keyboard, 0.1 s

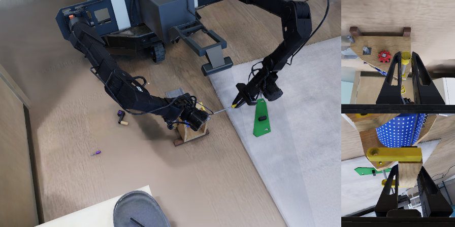R 87 936 585, 28 84 47, -39 -35 85, 24. L 286 983 636, -46 87 -19, 38 0 -93, 11. Camera 1129, 0 86 52, 100 0 0

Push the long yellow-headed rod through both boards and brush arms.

R> f1 x13 L> x11
